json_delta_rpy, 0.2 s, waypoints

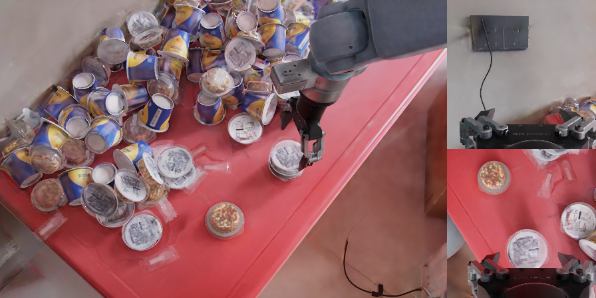R 365 -386 79, 7 12 -99, 87 -50 0, 93. L 541 201 231, 94 -17 -28, -18 -98 0, 104. Camera 134 49 892, 35 -37 -86, -73 -69 0

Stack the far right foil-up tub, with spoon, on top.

{"right": {"position": {"x": 2.0, "y": -11.8, "z": 32.8}, "rotation": {"roll": -0.2, "pitch": -0.1, "yaw": 0.0}, "grip": 0.91}}
